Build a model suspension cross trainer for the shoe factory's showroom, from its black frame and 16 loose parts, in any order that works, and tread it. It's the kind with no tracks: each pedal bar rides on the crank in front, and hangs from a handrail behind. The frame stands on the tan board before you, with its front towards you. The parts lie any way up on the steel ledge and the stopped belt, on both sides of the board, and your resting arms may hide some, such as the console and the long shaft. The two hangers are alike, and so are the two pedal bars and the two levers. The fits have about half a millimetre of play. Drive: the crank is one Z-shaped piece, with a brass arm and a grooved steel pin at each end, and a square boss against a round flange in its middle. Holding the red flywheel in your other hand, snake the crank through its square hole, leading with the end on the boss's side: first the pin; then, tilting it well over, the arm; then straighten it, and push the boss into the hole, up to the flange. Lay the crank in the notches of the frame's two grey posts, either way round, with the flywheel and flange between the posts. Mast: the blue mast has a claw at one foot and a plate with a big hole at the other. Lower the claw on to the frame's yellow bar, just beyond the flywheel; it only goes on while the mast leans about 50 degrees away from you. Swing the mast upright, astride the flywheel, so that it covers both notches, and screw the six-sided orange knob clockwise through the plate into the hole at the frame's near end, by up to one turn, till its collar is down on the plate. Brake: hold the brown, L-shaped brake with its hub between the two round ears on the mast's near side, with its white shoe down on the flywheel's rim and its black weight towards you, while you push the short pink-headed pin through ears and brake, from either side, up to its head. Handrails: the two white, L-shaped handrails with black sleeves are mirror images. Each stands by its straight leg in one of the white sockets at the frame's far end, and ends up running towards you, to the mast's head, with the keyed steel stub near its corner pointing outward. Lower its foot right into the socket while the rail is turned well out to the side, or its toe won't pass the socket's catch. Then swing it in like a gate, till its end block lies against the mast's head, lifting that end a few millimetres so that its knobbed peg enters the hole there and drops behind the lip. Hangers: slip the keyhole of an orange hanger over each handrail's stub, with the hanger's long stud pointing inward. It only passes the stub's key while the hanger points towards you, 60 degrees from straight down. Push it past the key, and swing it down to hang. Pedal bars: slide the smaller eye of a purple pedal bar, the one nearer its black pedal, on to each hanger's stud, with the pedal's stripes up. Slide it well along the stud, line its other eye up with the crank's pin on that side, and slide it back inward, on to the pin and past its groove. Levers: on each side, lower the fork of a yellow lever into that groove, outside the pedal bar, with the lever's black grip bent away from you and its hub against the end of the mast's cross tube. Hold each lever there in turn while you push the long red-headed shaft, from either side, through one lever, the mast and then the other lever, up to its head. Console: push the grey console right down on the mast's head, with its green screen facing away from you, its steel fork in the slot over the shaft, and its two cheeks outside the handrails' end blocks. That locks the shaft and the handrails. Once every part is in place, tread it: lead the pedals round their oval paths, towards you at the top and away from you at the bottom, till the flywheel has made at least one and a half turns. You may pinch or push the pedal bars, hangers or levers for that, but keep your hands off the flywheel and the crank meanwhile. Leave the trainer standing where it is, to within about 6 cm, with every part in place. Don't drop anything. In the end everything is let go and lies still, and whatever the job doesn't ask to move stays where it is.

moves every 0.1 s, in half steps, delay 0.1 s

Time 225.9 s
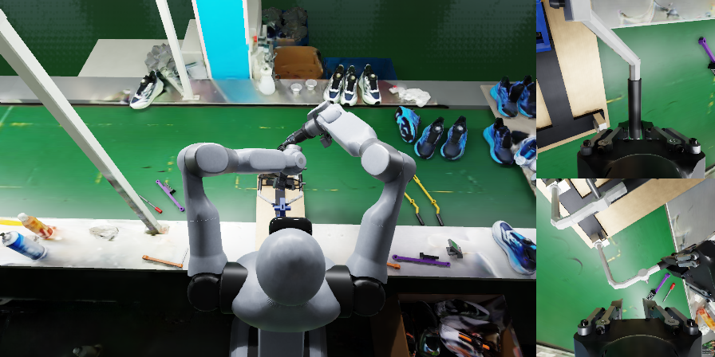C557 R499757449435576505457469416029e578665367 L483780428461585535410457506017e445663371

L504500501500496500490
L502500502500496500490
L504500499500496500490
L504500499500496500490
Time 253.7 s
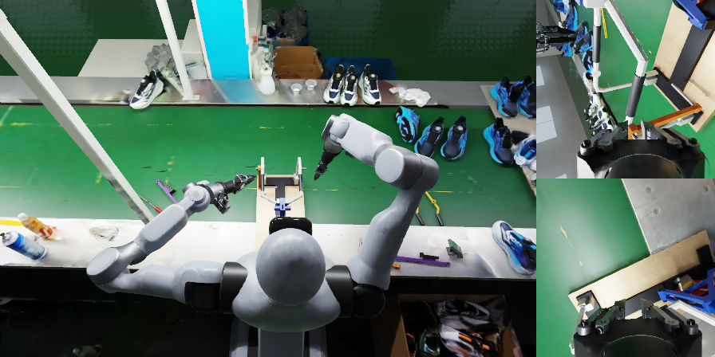C557 R544769422483598496456489411022e580648351 L482768427566543562456589486019e370733313

R533530456499498490500 L519468524505514511500
R539538445498496486500 L524454529510516513500
R523524463499498490500 L509470525507508509500
R523522463497498492500 L523476521505510507500
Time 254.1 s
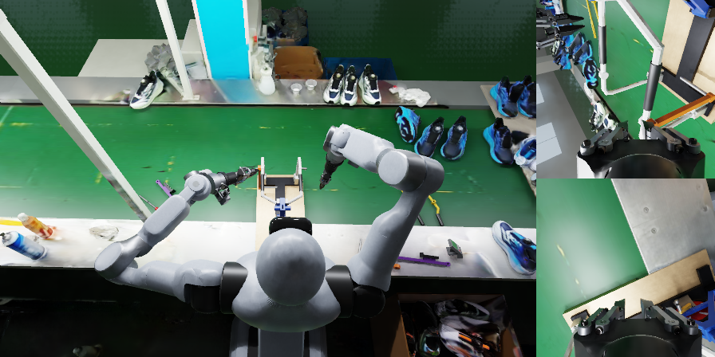C557 R550775415490599496457492410022e581646348 L485762431568545558448585494019e373737320

R533530456498496488500 L539482521505516511500
R539538445498496486500 L550472528510516513500
R522524463499498492500 L529482521505508507500
R523524463497498492500 L538488513505510507500
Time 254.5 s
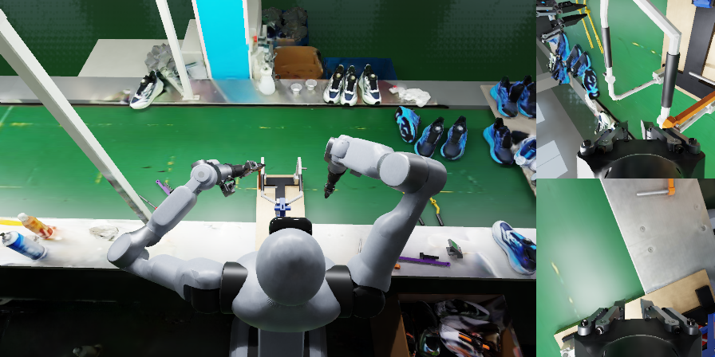C557 R556780407498600496458495409022e581645347 L492759434569548553442581502019e377741329

R533532456498498488500 L552496514505512511500
R539540443498498486500 L570490515507516511500
R521524461497498492500 L540494511505510507500
R522522463497498492500 L539498509503506506500
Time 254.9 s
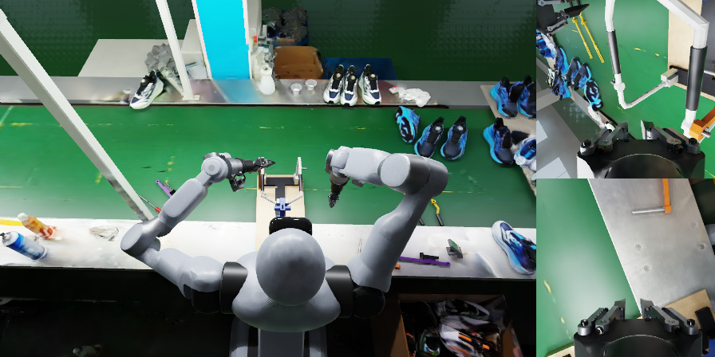C557 R562786400505600495459498409022e582644346 L502758436571551549437577511019e384745339

R533530456501496490500 L554504509503508510500
R539538441498496486500 L573502503505512509500
R523524461497498492500e490498503 L541500505505508505500
R522524463497498492500 L512500502
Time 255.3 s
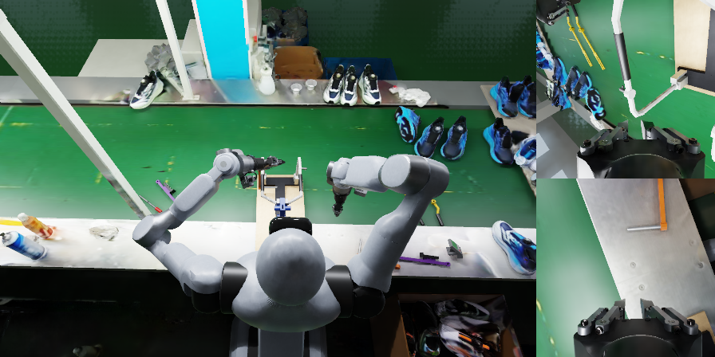C557 R569792391512599495461500408022e582644345 L514758436571554546434573517019e391746348

R533532456498498488500 L499500506e490480503
R537540439496498486500 Le490476503
R523526457497498492500 L497500504
R523526459497498492500
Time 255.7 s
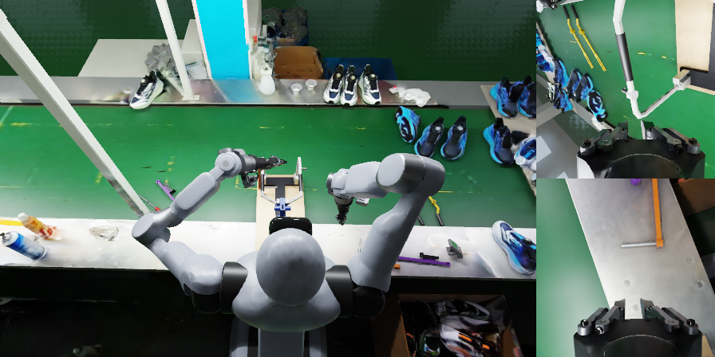C557 R575798383520598495462503407022e580644347 L514759437571554545434573518019e391744349

R533532456498498488500
R539538439496498486500
R523524459497498492500 Le492482501
R523524459495498491500 Le492480501
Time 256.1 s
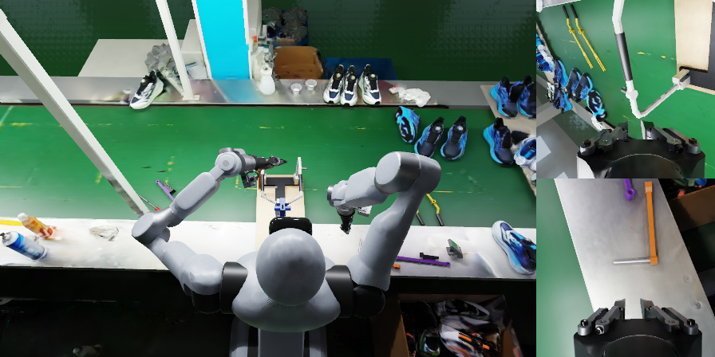C557 R580803376527596496464506407022e580646349 L514759437571554545434573518019e391744350

R535530455498496486500
R537534443496496486500
R525522457497498492500
R522518467497500492500
